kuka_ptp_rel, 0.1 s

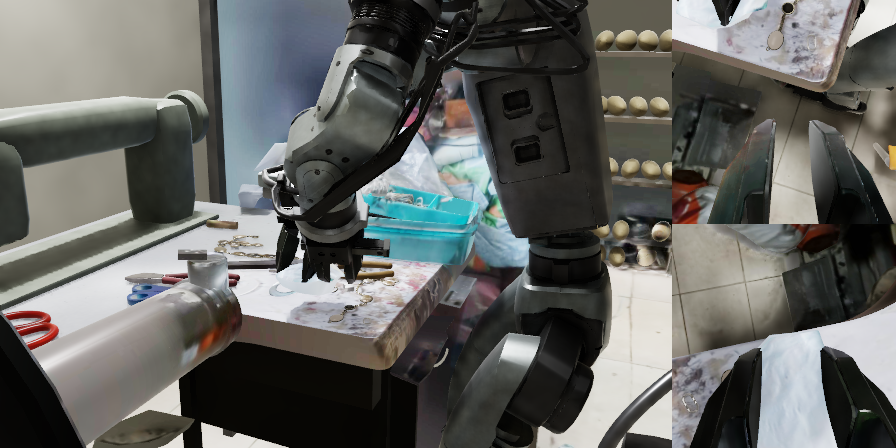R joints -96 22 76 50 69 47 5, 191 219 58, 7 52 -85, 99 -16 -2, 28. L joints -7 114 -78 11 -52 -60 -35, 100 288 91, 18 -56 -81, -95 -31 0, 17. Camera -154 808 311, 43 -86 -28, -90 -44 0

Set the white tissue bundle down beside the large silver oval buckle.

R: PTP_REL {A1 0.58, A2 0.61, A3 0.58, A4 1.99, A5 -0.56, A6 -1.18, A7 0.91}
R: GRIP(24.8)
L: GRIP(17.2)
